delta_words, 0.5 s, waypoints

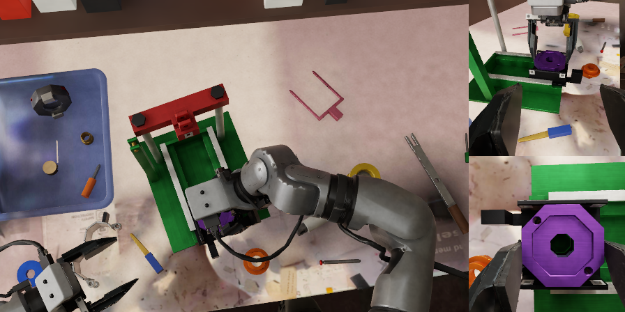R -27 839 145, -45 87 -19, -34 2 94, 62. L -163 765 60, 84 21 50, 51 0 -86, 61. Camera 899, 0 96 27, 100 0 0

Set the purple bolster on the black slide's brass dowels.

R right 1 down 11 tipaway 0 close 40 L right 0 close 2
